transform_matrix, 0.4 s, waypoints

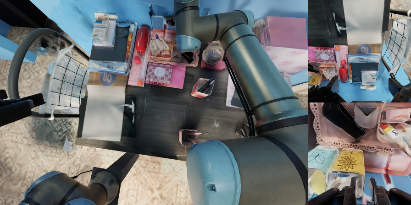R 859 18 132, 43 -1 -90, -9 99 -5, 27. L 380 361 439, 49 0 -87, 0 100 0, 88. Camera 364 45 688, 15 9 -98, 13 -99 -7
right matrix: -0.900 -0.092 0.427 0.859 -0.106 0.994 -0.010 0.018 -0.424 -0.055 -0.904 0.132; gripper: 0.027
left matrix: -0.871 -0.001 0.491 0.380 -0.002 1.000 -0.002 0.361 -0.491 -0.003 -0.871 0.439; gripper: 0.088

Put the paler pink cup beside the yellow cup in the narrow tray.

right matrix: -0.894 -0.100 0.437 0.850 -0.113 0.994 -0.005 0.018 -0.434 -0.054 -0.899 0.152; gripper: 0.026
